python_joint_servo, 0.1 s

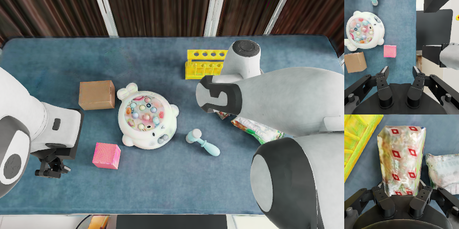R joints 3 35 0 -112 -1 147 12, 610 -212 16, 0 0 -100, -80 -60 0, 75. L joints -3 -35 -1 -153 -2 117 45, 347 222 283, -2 -2 -100, -100 4 2, 59. Camera 193 -28 862, 41 1 -91, 1 -100 -1
right.servo_j([0.055, 0.610, 0.005, -1.963, -0.009, 2.573, 0.209])
right.gripper.move(0.075)
left.servo_j([-0.050, -0.610, -0.012, -2.666, -0.039, 2.037, 0.790])
left.gripper.move(0.059)

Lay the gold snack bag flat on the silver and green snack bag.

right.servo_j([0.055, 0.615, 0.006, -1.965, -0.009, 2.579, 0.209])
right.gripper.move(0.035)
left.servo_j([-0.093, -0.524, -0.021, -2.643, -0.087, 2.093, 0.807])
